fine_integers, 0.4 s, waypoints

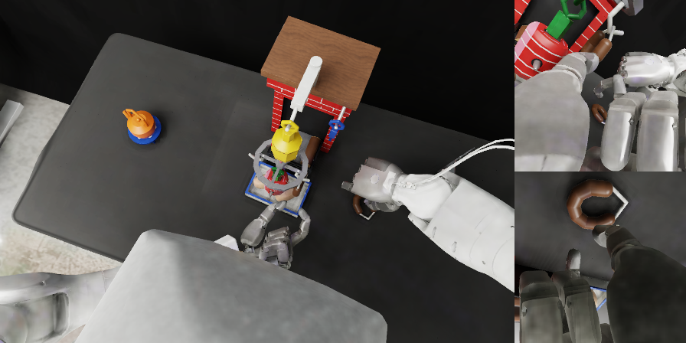R 475 -185 55, 16 -9 -98, -49 -87 0, 28, tips -46 -79 196, -44 -113 195, -22 -77 96, -3 -81 91, 17 -87 82. L 374 -34 147, 93 -14 34, -15 -99 0, 27, tips -42 84 194, -40 119 194, -17 82 97, 2 84 90, 22 86 82. Camera 197 -12 875, 30 9 -95, 28 -96 0
47459,-18470,5463,29835,-7867,2684,2823,-4642,-7944,19553,-4386,-11280,19482,-2236,-7747,9602,-323,-8148,9100,1662,-8668,8224,37431,-3421,14676,17372,-1340,24683,2750,-4184,8435,19381,-4030,11859,19360,-1660,8175,9725,180,8358,9022,2210,8575,8209

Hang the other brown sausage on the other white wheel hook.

48122,-18709,1794,29849,-7903,2668,3052,-4601,-8032,19518,-4385,-11276,19481,-2242,-7756,9592,-323,-8148,9099,1653,-8679,8214,37437,-3451,14702,17384,-1313,24670,3039,-4151,8500,19352,-4006,11794,19336,-1661,8176,9724,180,8359,9021,2210,8576,8208
